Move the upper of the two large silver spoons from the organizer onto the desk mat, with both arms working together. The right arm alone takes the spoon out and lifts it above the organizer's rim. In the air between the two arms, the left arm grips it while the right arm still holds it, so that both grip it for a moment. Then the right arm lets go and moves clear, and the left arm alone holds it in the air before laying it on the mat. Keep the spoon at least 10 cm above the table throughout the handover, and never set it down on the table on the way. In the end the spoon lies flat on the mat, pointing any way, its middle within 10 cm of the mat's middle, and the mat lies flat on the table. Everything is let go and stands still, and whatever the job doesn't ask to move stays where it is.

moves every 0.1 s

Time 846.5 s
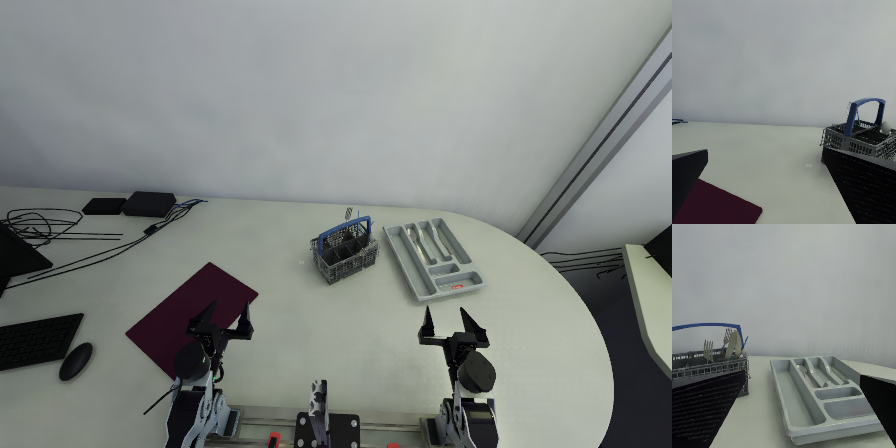C546 R574672341505504600600500495088 L428676346506506600600495494088

R502504514496499500460
R504506528492498499460
R507515537487499499460
R505513528489499500460
R505512531489498500472
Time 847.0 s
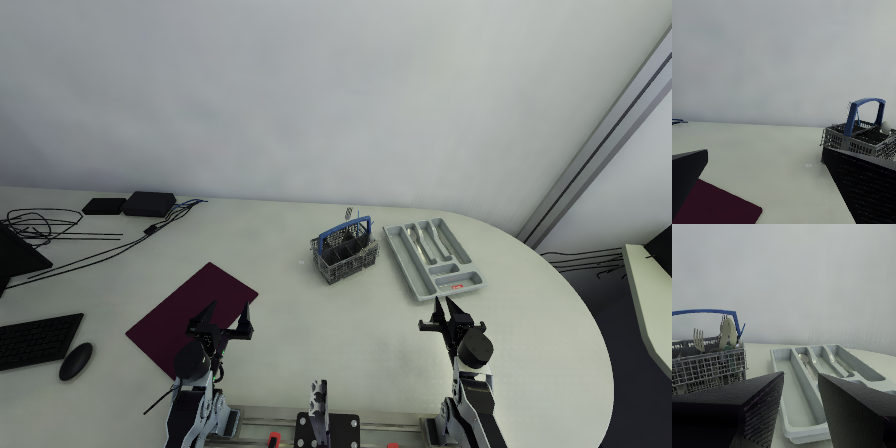C546 R575676351502515599600499498021 L428676346506506600600495494088

R506511535489498499489
R507511538488498499500
R504507527491499499500
R504506528492499499500
R505506533492498499500
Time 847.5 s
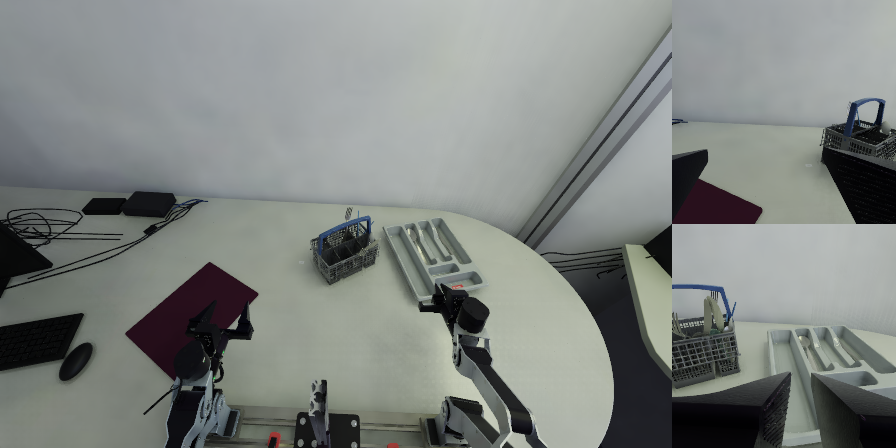C546 R578680365500531595600498501015 L428676346506506600600495494088

R506508539490498499500
R504506528493499500500
R504505528493498500500
R504507533491497499500
R506507540490498499500
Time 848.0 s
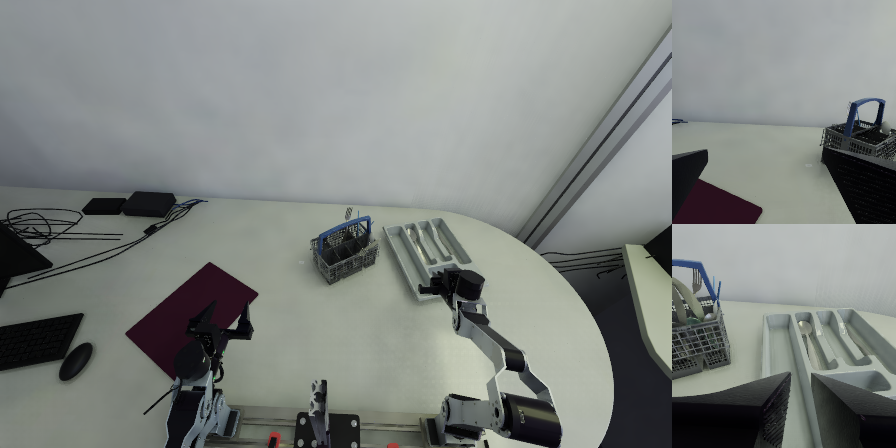C546 R581685379497546589600498504015 L428676346506506600600495494088

R504503529494498500500
R504503529494498500500
R505506534491498499500
R505507540490498499500
R504503529494498499500
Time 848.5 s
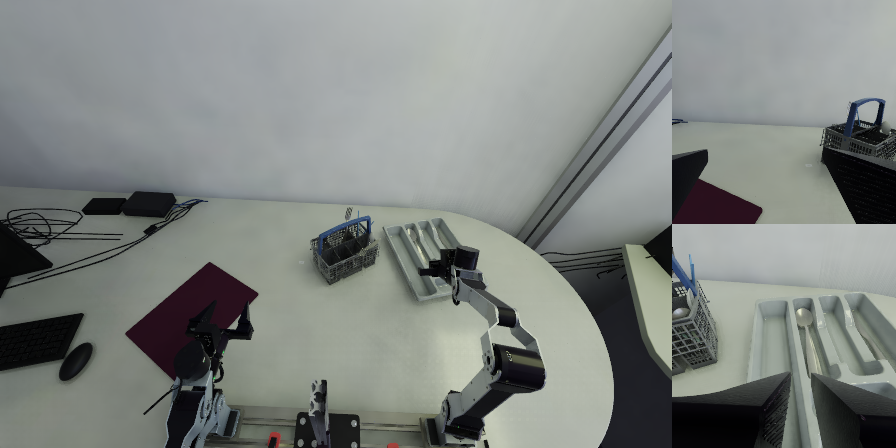C546 R584689393495559580600498508015 L428676346506506600600495494088

R504504530494498499500
R504506534492498499500
R505507541491498499500
R503504530495498499500
R503505530494498499500
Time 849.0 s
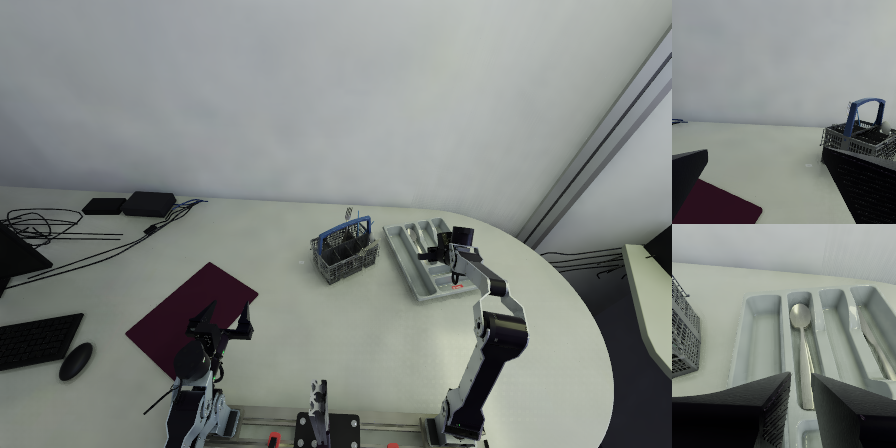C546 R586693406493570571599499511015 L428676346506506600600495494088

R503509533491498499500
R504510538491498499500
R503507530494498499500
R500508524495498499500
R499509521495498499500
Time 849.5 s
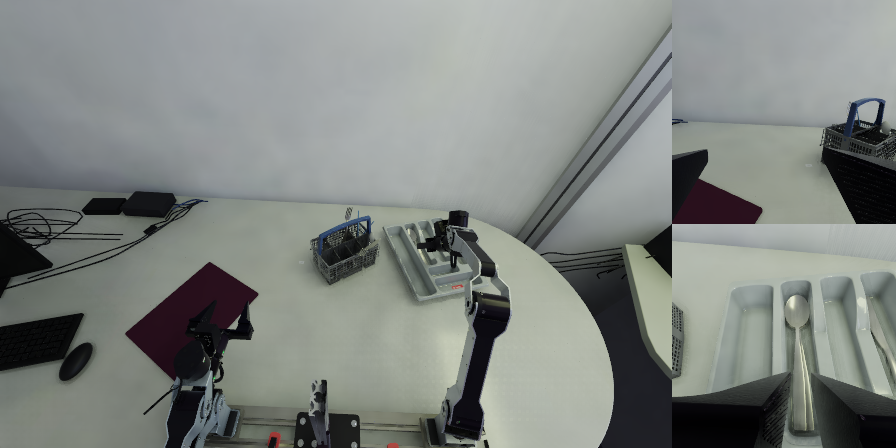C546 R588698418491580560599501514015 L428676346506506600600495494088

R498510519496498499500
R499508516497499499500
R499507513497499499500
R499504511498499499500
R499503510499499499500
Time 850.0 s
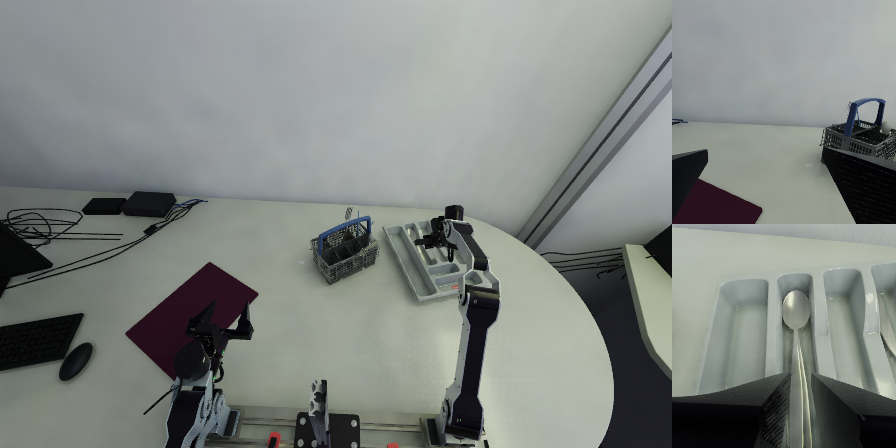C546 R588702423490583554599502515015 L428676346506506600600495494088

R498503509499499499500
R498503509498499499500
R498503509
R498501508
R498500505
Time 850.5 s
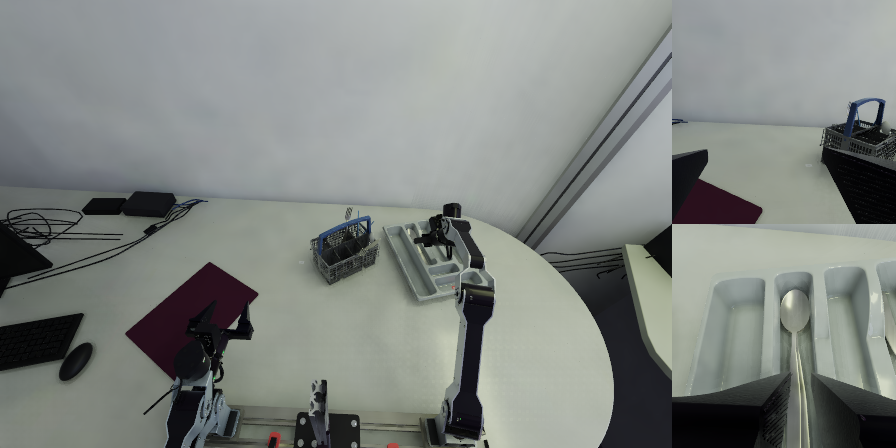C546 R588704425490585552599502516015 L428676346506506600600495494088

R498498503
R499498502
R499498502
R499499502
R499499502
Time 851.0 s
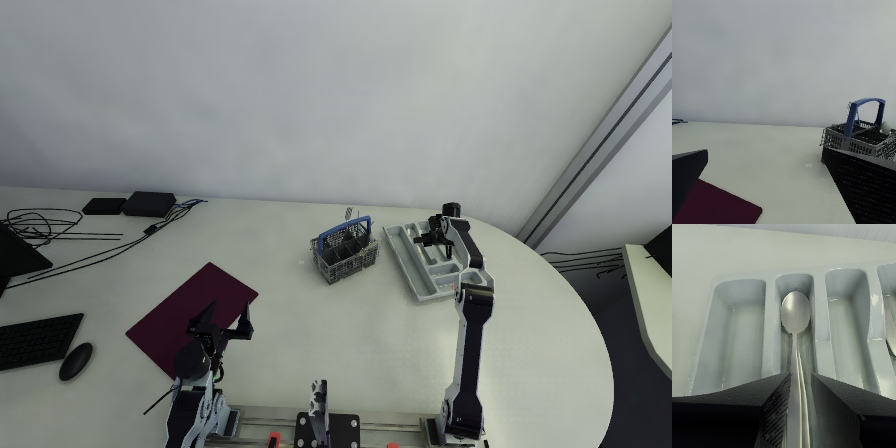C546 R588704426490585552599501516015 L428676346506506600600495494088

hold
hold
hold
R498511508500498506500
R497520514500497510500
R498526514499497511500
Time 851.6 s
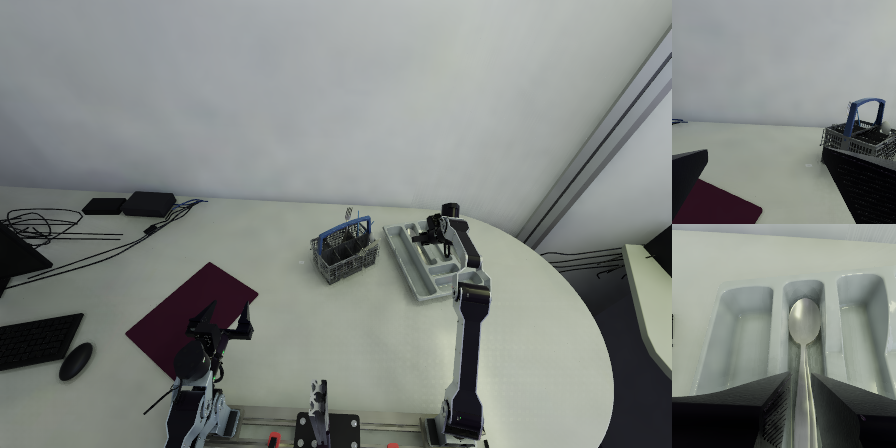C546 R586708430482583553598509520015 L428676346506506600600495494088

R501524510498500506500
R500517509
R497512508
R496508507
R497505504
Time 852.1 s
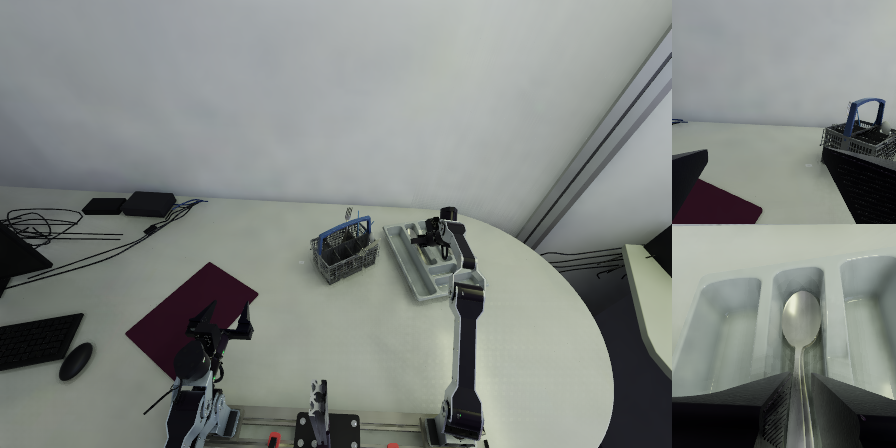C546 R586715434479583552597512520015 L428676346506506600600495494088

R498505503
R498505503
R498507504
R498508503
R498507503
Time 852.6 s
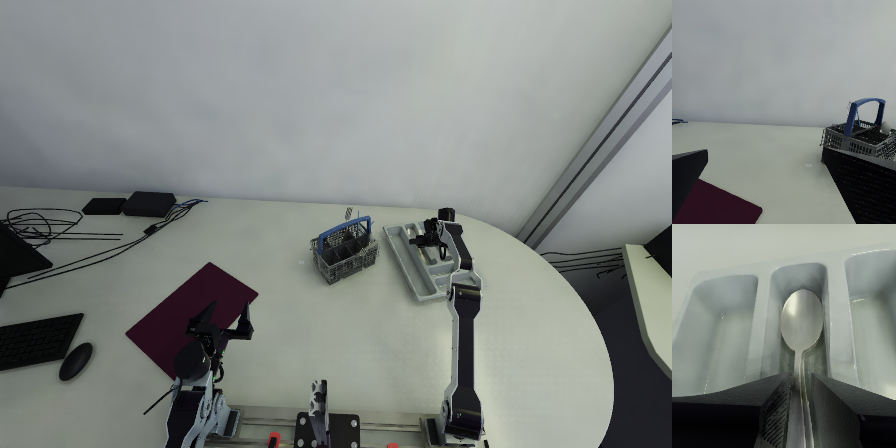C546 R586717435479583552597512520015 L428676346506506600600495494088

R499504502
hold
hold
hold
hold
R500500499500500501485
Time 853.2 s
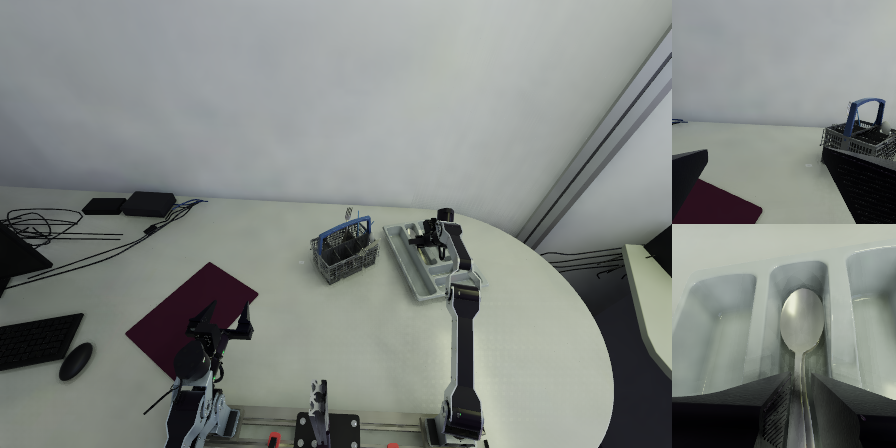C546 R585718436479583552597512520011 L428676346506506600600495494088

R500499500500500501485
R500499500500500500494
R500500500500500500494
R500500500500500501494
hold
R500485500 L510501498498504501460
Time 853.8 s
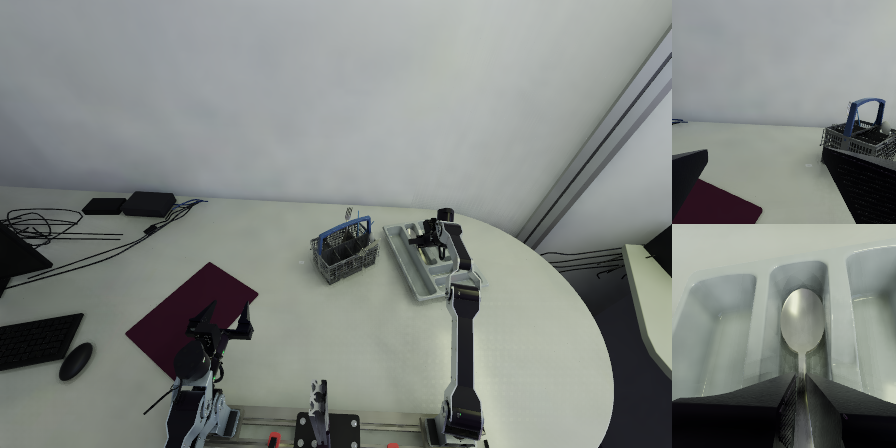C546 R585718436479583552597512520007 L428676346506506600600495494088

R500471500 L520503496497507503460
R499460501 L524502496497508503467
R499454502503500499494 L523501496498509503486
R499452501503501499494 L521501496497508503500
R499467502503501500494 L512501498498505502500
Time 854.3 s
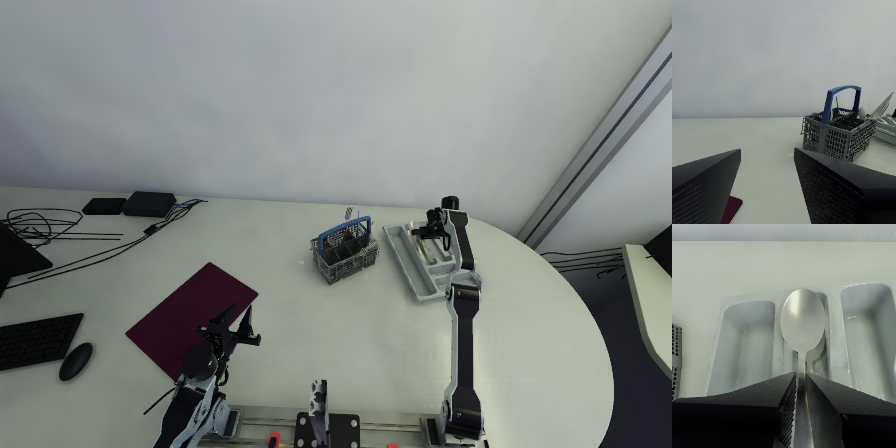C546 R585703434479584551597514519007 L437677344517511598599499483041

R494476492504503499494 L514502498498506502500
R488480478502506499494 L515503497497505502500
R483481467500507499494 L519503497497507503500
R480480464501508499494 L520503496497508503500
R480485463502508499494 L519504497496507503500
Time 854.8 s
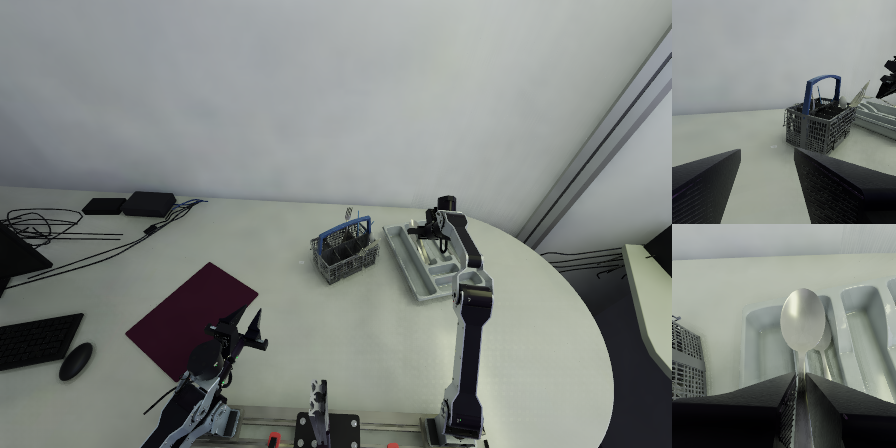C546 R580695426486582555599512508007 L443678343524516596597502475041

R481492462501508499494 L519503497497507503500
R488497474500505499494 L513502498498505502500
R488496475501505499494 L513502497498504502500
R486495472502508499494 L514501497498505502500
R483492465501508499494 L519502496497507502500
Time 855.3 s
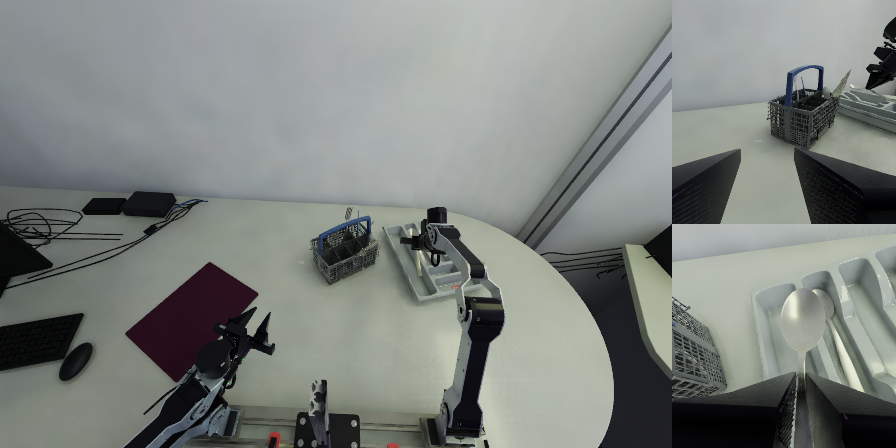C546 R572694411496582557599510493007 L450680341532521592594505466041

R485494477501504500494 L512501498498504501500
R487494477502504499494 L513502498498505501500
R487494473502508499494 L515502498497505502500
R482493465501508499494 L518502497497506503500
R485493478502504499494 L512501498498504502500
